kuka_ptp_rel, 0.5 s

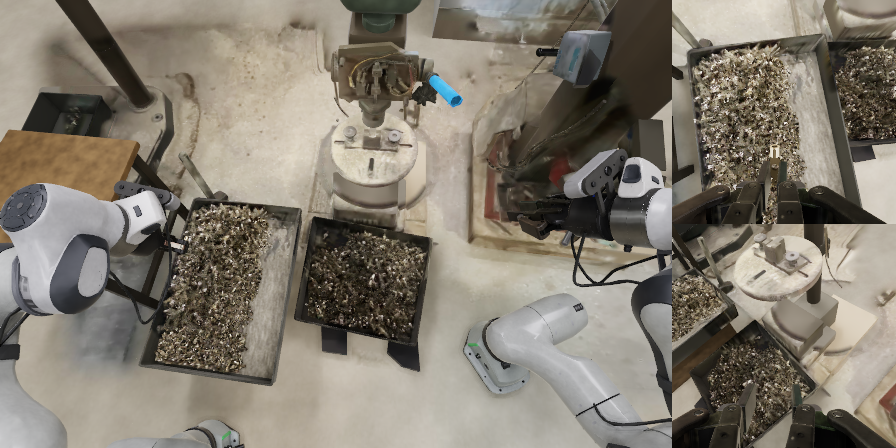R joints 4 -75 -3 -129 14 90 -11, 207 -413 655, 57 31 -76, 34 -93 -12, 34. L joints -20 -26 -2 -107 -9 93 12, 401 271 570, 15 -22 -96, -57 -82 9, 10. Camera 6 10 1319, 40 -10 -91, -31 -95 -4

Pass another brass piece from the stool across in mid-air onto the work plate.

R: PTP_REL {A1 12.98, A2 7.70, A3 5.13, A4 -0.52, A5 12.17, A6 3.05, A7 -7.55}
R: GRIP(34.0)
L: PTP_REL {A1 -9.76, A2 -1.03, A3 -1.29, A4 -3.31, A5 -9.94, A6 2.96, A7 15.21}
L: GRIP(0.0)
